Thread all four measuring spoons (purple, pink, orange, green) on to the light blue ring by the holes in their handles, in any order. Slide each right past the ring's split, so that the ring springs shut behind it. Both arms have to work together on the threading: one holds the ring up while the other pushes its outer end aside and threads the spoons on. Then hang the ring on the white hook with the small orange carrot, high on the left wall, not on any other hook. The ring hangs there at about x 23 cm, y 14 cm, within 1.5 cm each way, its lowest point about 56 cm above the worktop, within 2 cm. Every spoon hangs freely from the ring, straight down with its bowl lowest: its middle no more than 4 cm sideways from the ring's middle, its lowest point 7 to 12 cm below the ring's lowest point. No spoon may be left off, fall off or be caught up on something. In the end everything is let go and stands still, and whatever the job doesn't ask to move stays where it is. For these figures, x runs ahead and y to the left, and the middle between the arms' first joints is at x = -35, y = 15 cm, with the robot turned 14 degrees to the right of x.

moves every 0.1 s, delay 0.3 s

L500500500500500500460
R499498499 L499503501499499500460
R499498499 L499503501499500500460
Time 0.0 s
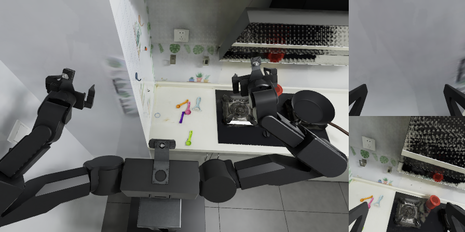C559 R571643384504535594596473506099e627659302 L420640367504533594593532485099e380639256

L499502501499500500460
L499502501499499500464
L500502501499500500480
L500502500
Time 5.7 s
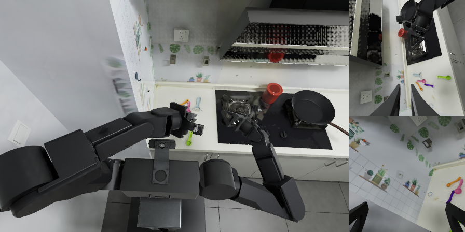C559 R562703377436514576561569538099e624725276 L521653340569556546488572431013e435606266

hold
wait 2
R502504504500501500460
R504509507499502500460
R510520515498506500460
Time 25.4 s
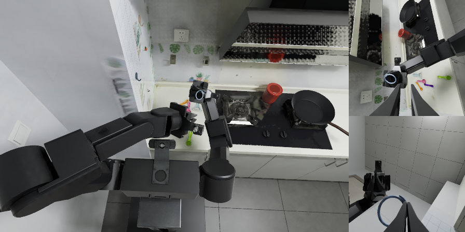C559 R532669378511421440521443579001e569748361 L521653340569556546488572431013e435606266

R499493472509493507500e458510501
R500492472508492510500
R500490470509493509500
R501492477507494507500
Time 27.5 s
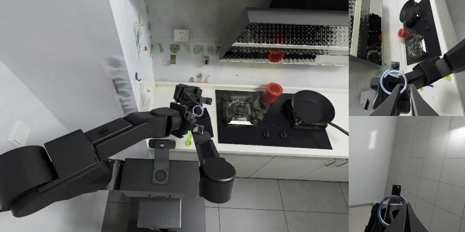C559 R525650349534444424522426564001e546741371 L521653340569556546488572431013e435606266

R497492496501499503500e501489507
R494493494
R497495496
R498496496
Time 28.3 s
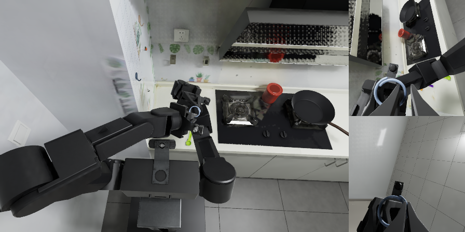C559 R522646346533450420530426559001e545736374 L521653340569556546488572431013e435606266

hold
hold
hold
L500500500500500500495
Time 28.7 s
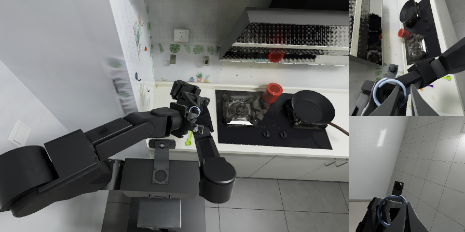C559 R522646345535450420530426560001e546735375 L521653340569556546488572431013e435606266

L500500500500500500495
L500500500500500500493
L500500500500500500495
L500501500500500500495
L500500500500500500495
L500500500500500500495
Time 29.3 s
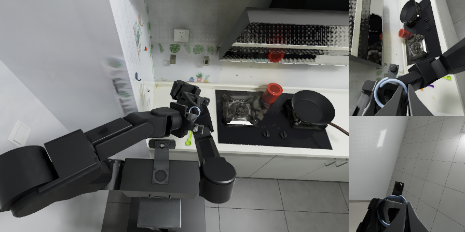C559 R522646345535450420530426560001e546735375 L521653340569556546488572431006e435606266

L500500500500500500504
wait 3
R500500501500500500514
R500500501500500500513
R500500501500500500510
hold
R500502501
R500502501e508499500
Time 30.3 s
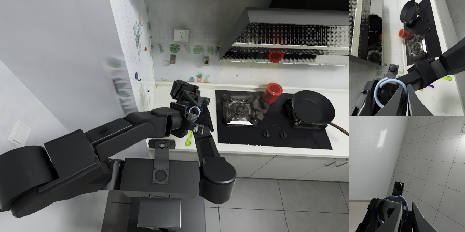C559 R522646345535451420530425559012e547734375 L521653340569556546488572431006e435606266

R501504503e509500500
R501505504
R504508508
R506511511
R509515518
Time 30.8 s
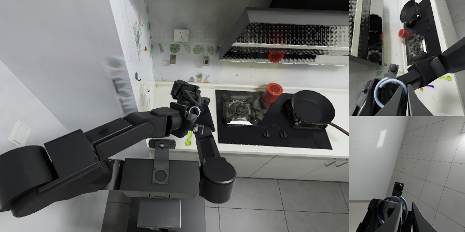C559 R523646345535451420530425559012e549735375 L521653340569556546488572431006e435606266

R511520523497502500500
R510520527494504499520e505523485
R509519528492504498520e501525484
R507515530488506499511
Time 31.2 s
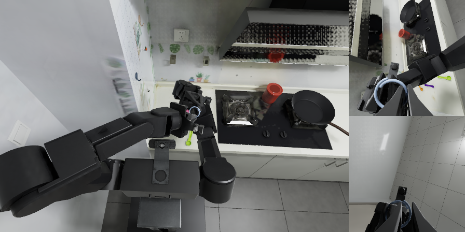C559 R527652349536453419529424558012e551738373 L521653340569556546488572431006e435606266

R502512528485508496500
R502511528483508494500
R503512529482508493500e509523480
R500512529483509493500e506522480
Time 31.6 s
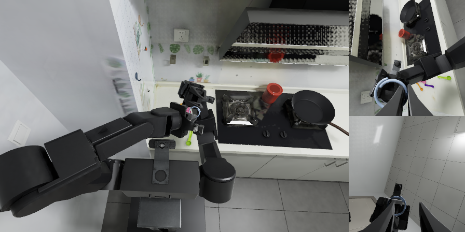C559 R528658359527441424530430565031e554746367 L521653340569556546488572431006e435606266

R502513529483508495500
R499513529483508492500
R499515529483509491500
R498516530482508491500
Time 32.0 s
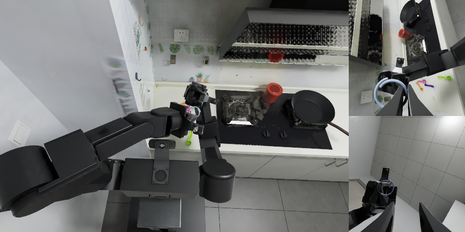C559 R529661368513425436531442575031e559752361 L521653340569556546488572431006e435606266

R496517529483507491500
R495518529484507491500
R496519530483507491500
R495521529483507490500
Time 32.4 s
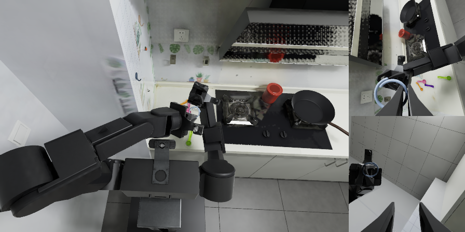C559 R528666380494410457535458583031e566756354 L521653340569556546488572431006e435606266

R495523529484507490500
R495523529484506490500
R495523529484506490500
R495525528484507489500
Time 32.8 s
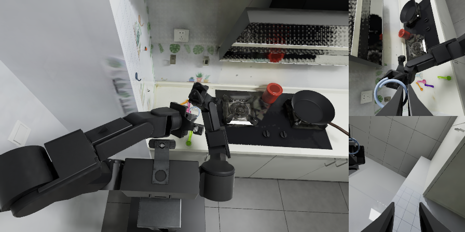C559 R526672389480405476539470587031e572758349 L521653340569556546488572431006e435606266

R496527528484507490500
R496527526485506491500
R496524522487505492500
R497520517490504493500
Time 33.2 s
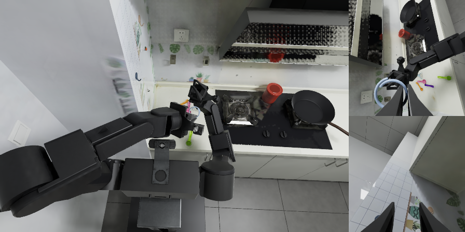C559 R523679400465406500544484588031e578759344 L521653340569556546488572431006e435606266

R499513510494502497500
R500512509495502497500
R499513511494502497500
R500514511494502497500
